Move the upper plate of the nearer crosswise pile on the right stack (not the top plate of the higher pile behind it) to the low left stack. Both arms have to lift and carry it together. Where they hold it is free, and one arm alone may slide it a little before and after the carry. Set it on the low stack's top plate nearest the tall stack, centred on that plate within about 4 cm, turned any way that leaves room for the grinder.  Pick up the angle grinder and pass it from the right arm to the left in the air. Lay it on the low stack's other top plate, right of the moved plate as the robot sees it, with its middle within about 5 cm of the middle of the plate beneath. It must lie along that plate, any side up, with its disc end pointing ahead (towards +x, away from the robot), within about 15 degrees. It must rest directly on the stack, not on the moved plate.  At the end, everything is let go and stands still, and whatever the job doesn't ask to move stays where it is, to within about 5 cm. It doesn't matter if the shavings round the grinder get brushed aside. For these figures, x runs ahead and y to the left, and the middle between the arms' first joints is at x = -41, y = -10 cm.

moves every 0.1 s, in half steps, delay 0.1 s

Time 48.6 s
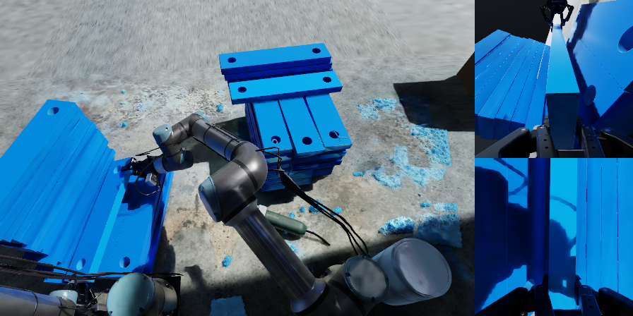C556 R375751404406535506465406503035 L356755298456519588535594497035

R497500497
hold
hold
hold
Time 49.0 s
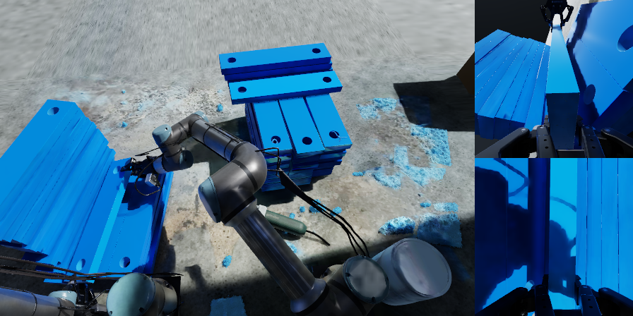C556 R374751404406535506465406503035 L356755297456519588534594497035

hold
R498504501 L501504502
R498508501 L501508502
R499512504 L499512504
R499514504 L499516504
R499514504 L498516506
R499512504 L498516506
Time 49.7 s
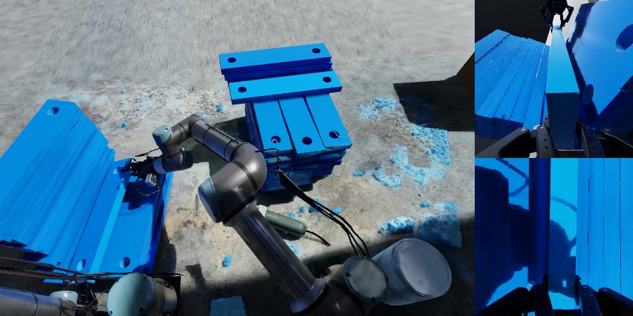C556 R374752404406535506465406503035 L356756297456519588534594497035

R499512504 L497514505
R499510502 L497512503
R499508502 L497512503
R499508502 L497510503
